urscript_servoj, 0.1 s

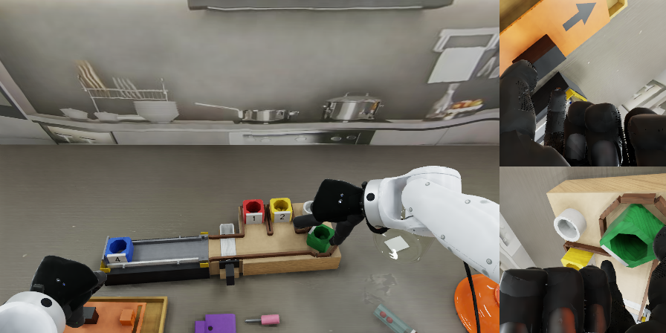R joints -43 -48 27 -69 -83 -35 -14, 532 -158 91, 0 0 -100, -63 -77 0, 52, tips -31 -122 179, -33 -191 180, -13 -137 112, 2 -131 102, 13 -132 90. L joints 92 -22 -47 -123 74 36 -33, 364 269 88, 6 -1 -100, 100 6 6, 31, tips -2 130 183, -4 176 182, 2 139 117, 13 138 107, 27 128 86. Camera 73 -8 682, 73 0 -68, 1 -100 1
servoj([-0.7501, -0.8428, 0.4626, -1.2106, -1.4447, -0.6188, -0.2500]) # right
rq_move(112) # right
set_thumb([-0.031, -0.122, 0.179]) # right
set_index([-0.033, -0.191, 0.180]) # right
set_middle([-0.013, -0.137, 0.112]) # right
set_ring([0.002, -0.131, 0.102]) # right
set_little([0.013, -0.132, 0.090]) # right
servoj([1.6117, -0.3823, -0.8118, -2.1553, 1.2888, 0.6366, -0.5689]) # left
rq_move(170) # left
set_thumb([-0.002, 0.130, 0.183]) # left
set_index([-0.004, 0.176, 0.182]) # left
set_middle([0.002, 0.139, 0.117]) # left
set_ring([0.013, 0.138, 0.107]) # left
set_little([0.027, 0.128, 0.086]) # left

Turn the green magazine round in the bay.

servoj([-0.8309, -0.8048, 0.5337, -1.3636, -1.3124, -0.5068, -0.0046]) # right
rq_move(103) # right
rq_move(162) # left
set_thumb([-0.001, 0.130, 0.183]) # left
set_index([-0.003, 0.176, 0.182]) # left
